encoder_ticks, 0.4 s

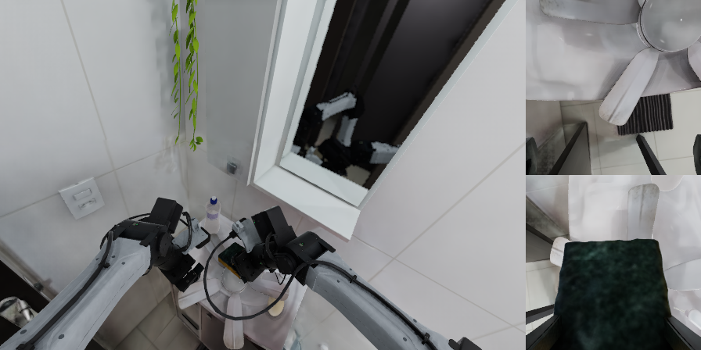R joints 14 72 60 -46 -8 -7, 301 -132 231, 48 26 -84, 41 -91 -5, 57. L joints -27 105 87 -54 13 32, 351 10 190, 17 -34 -92, -87 -49 2, 97. Camera 48 23 763, 67 -42 -61, -39 -90 19
2207,2862,2726,1526,1958,1963,57,1740,3239,3040,1429,2195,2409,97

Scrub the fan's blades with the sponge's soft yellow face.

2256,2972,2680,1796,2068,2138,42,1758,3159,3031,1369,2152,2315,98
